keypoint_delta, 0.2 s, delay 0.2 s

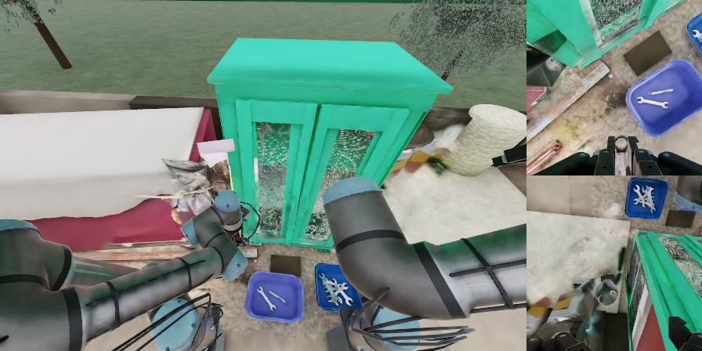R 592 331 351, 1 87 49, -100 2 -1, 87. L -113 829 385, 0 100 0, 77 0 -64, 16. Camera 1327, 0 73 68, 100 0 0

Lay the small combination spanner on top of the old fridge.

R500500500505500500496500500 L397382513491499515510499486
